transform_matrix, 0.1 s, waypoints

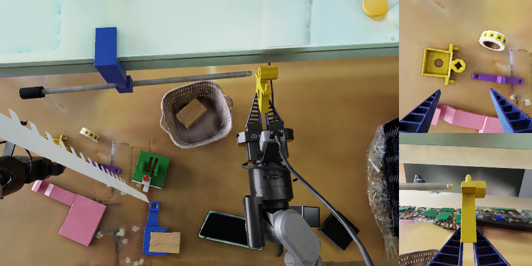R 495 -137 288, 99 8 8, 7 -100 5, 16. L 377 421 87, 38 -14 -91, -6 -99 13, 84. Camera 253 2 924, 24 0 -97, 0 -100 0
right matrix: -0.087 0.072 0.994 0.495 0.046 -0.996 0.077 -0.137 0.995 0.052 0.083 0.288; gripper: 0.016
left matrix: 0.923 -0.065 0.379 0.377 -0.011 -0.990 -0.144 0.421 0.384 0.128 -0.914 0.087; gripper: 0.084

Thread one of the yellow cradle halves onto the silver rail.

right matrix: -0.087 0.066 0.994 0.495 0.051 -0.996 0.071 -0.137 0.995 0.057 0.083 0.288; gripper: 0.000
left matrix: 0.887 -0.144 0.438 0.382 -0.099 -0.987 -0.123 0.455 0.451 0.066 -0.890 0.069
